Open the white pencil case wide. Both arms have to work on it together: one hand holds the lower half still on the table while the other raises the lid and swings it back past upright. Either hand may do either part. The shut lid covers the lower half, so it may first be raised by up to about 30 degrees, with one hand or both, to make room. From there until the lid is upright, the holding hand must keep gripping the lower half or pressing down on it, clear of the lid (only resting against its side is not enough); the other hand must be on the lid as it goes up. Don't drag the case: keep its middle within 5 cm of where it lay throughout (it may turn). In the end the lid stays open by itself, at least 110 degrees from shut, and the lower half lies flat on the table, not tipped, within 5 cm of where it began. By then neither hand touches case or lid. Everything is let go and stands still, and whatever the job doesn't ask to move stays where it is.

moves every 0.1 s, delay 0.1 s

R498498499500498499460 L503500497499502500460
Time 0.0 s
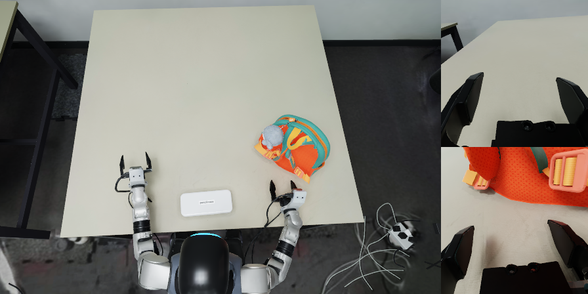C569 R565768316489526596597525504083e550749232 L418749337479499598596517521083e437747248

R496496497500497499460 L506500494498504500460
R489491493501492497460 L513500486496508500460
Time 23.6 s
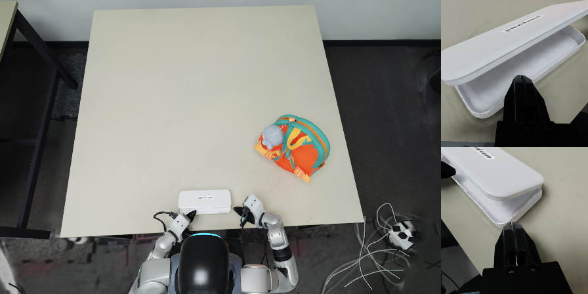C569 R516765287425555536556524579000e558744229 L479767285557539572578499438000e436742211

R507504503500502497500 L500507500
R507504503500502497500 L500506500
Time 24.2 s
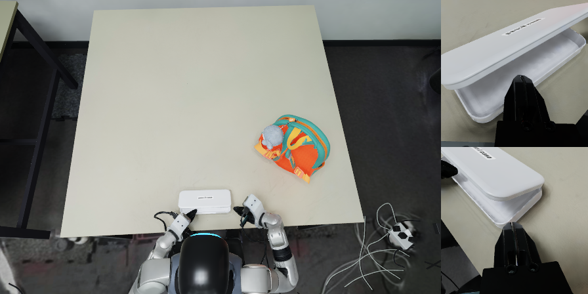C569 R515765287425555537556524579000e558744229 L479767285558538572578500438000e436742211

R507504502500502496500 L499506499
R506504503500502497500 L499506499
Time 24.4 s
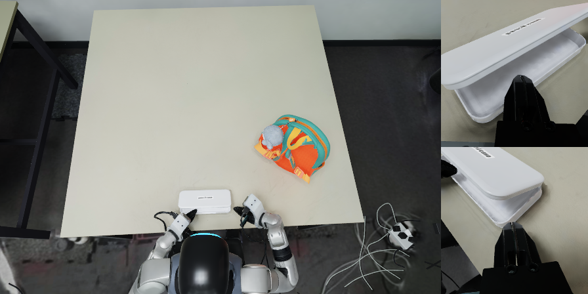C569 R516765287425555536556524579000e558744229 L479767285558538572578500438000e436742211

R507504503500502497500 L499506499
R507505503500502497500 L499506499
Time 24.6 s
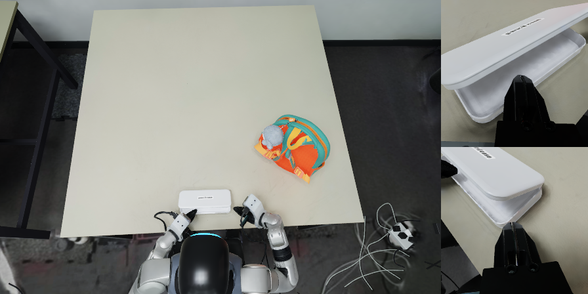C569 R516765287425555537556524579000e558744229 L479767285558538572578500438000e436742211

R507505502500503496500 L499506499
R507505502499503496500 L499506499
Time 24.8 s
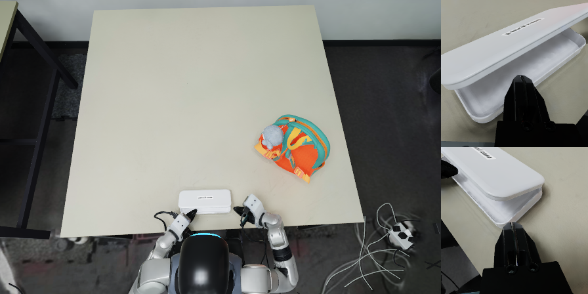C569 R516765287425555537556524580000e558744229 L479767285558538572578500438000e436742211

R507505502499503496500 L499506499
R507505503499503497500 L499506499
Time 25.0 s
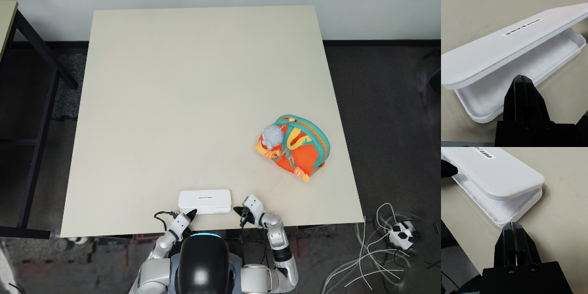C569 R516765287425555537556524579000e558744229 L479767285558538572578500438000e436742211

R507504503500502497500 L499506498
R507504503500502496500 L499506498
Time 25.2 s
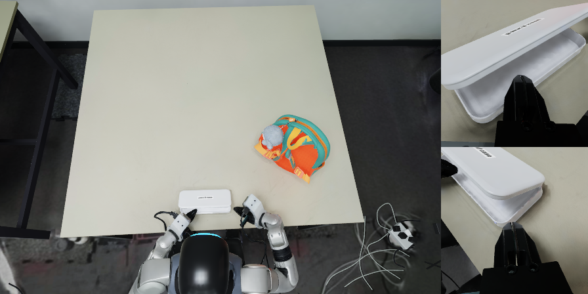C569 R516765287425555536556524579000e558744229 L479767285558538572578500437000e436742212

R507504503500502496500 L499506499
R507504503500503496500 L499506498
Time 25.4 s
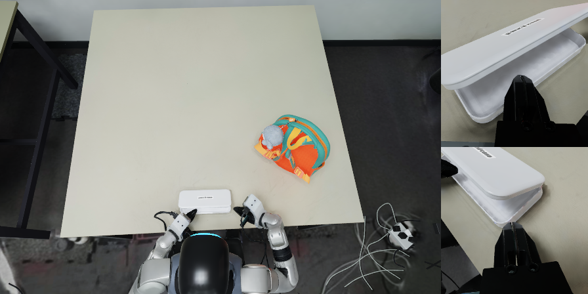C569 R516765287425555536556524579000e558744229 L479767285558538572578500437000e436742212

R506504503500503497500 L499506498
R506504503500503497500 L499506498
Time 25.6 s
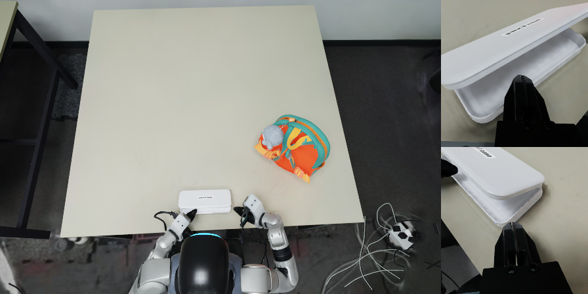C569 R516765287425555536556524579000e558744229 L479767285558538572578500437000e436742212

R507504503500502497500 L499506498
R507505503500502496500 L499506498
R507505503500502496500 L499506498
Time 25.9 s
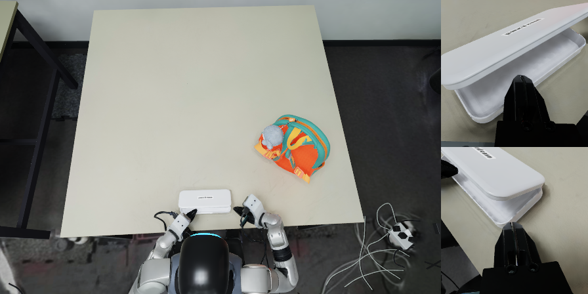C569 R515765287425555537556524580000e558744229 L479767285558538572578500437000e436742212

R507505503499503496500 L499505498
R507505503499503496500 L499505499
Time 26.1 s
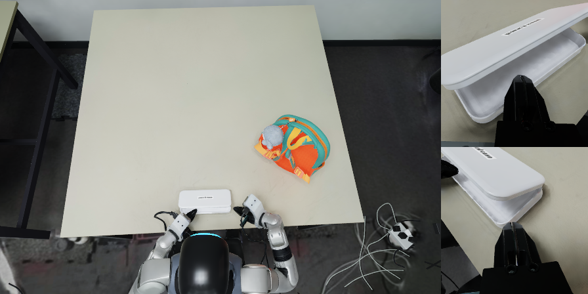C569 R515765287425555537556524580000e558744229 L479767285558538572578500437000e436742212

R500505502499503496500 L499505499
R494505502500502497500 L499505499
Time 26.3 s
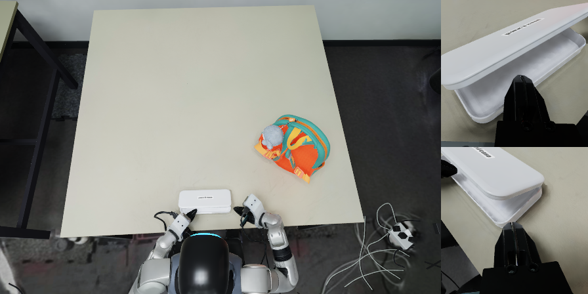C569 R516765287425555537557524579000e558744229 L479767285558538572578500437000e436742212

R489506501500501497500 L500505499
R488507500499501497500 L500504499
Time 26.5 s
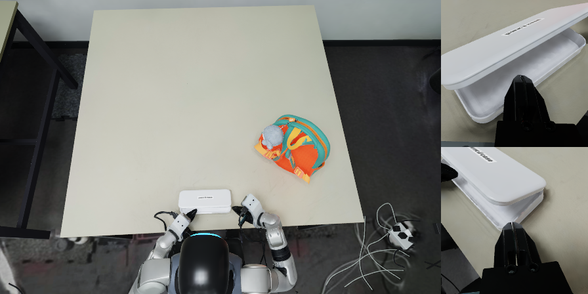C569 R513765287425554537556524579000e557745230 L479767285558538572578500437000e436742212

R492505500499502496500 L499505499
R494503500499502496500 L499505499
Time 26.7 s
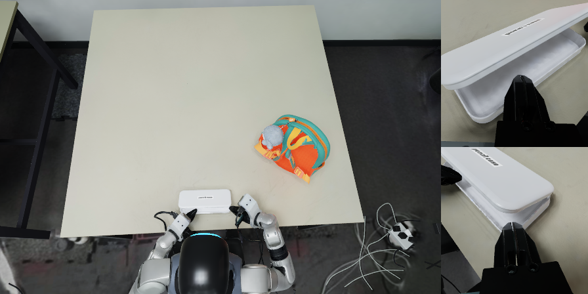C569 R510765287425554537556524579000e555746231 L479767285558538572578500438000e436742212

R499495503499502496500 L499504498
R501487507499501496500 L499505498
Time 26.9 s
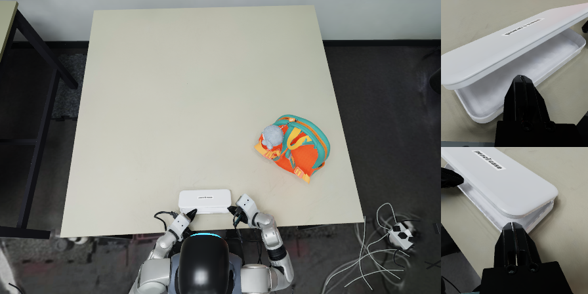C569 R509764288426555538557523579000e555746233 L479767285558538572578500438000e436742212

R503481513499501497500 L499504499
R505479518499503497500 L500504498
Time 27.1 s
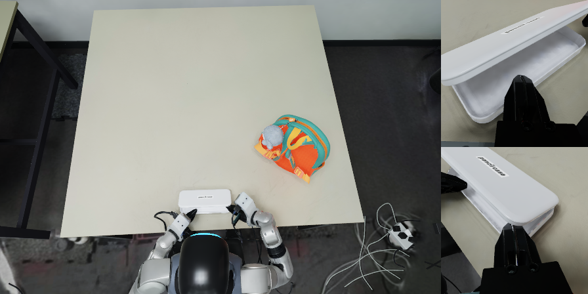C569 R508760290425556537556522580000e555746237 L479767285558538572578500438000e436742212

R505482524498503497500 L499505498
R506485528498503497500 L499504498
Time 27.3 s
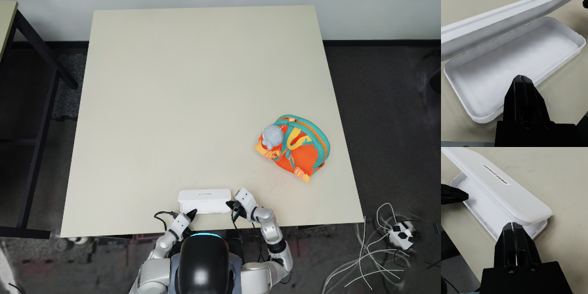C569 R508756292425555537556521580000e555745241 L479767285558538572578500438000e436742212

R506492532498504498500 L499504499
R504500533497503498500 L499505498
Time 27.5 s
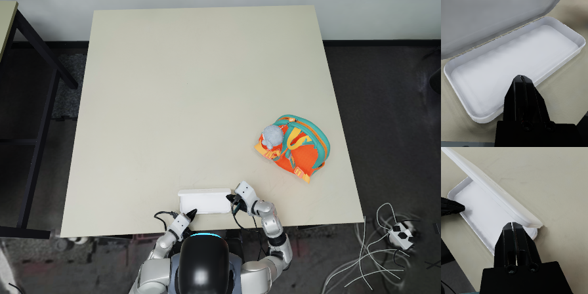C569 R508752297426555538556521580000e554743247 L479767285558538572578500438000e436742212

R503506533497503497500 L500505498
R504509532498503496500 L499504499
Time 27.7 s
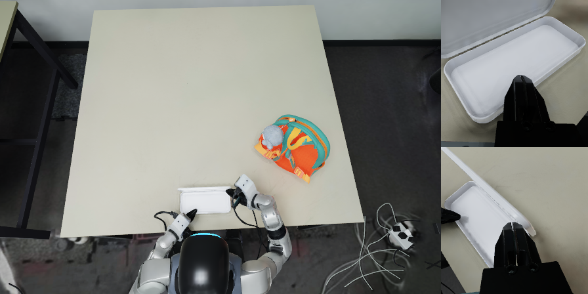C569 R507750304424554536555523580000e554740253 L479767285558538572578500438000e436742212

R506512529499503496500 L499505498
R506513525499503496500 L499504499
